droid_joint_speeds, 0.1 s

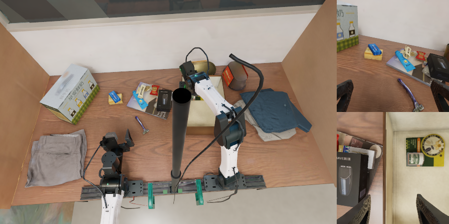R joints 20 116 102 -53 4 23, 461 -104 170, 41 5 -91, -7 -99 -9, 52. L joints -3 2 0 -7 -3 -12, 239 250 173, 99 1 -16, 4 -98 19, 94. Camera -104 18 1007, 47 -2 -88, -6 -100 -2

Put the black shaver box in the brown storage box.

[0.39, 0.18, 0.27, -0.20, 0.26, 0.39, 0.27, 0.00, 0.00, 0.00, 0.00, 0.00, 0.00, 0.00]
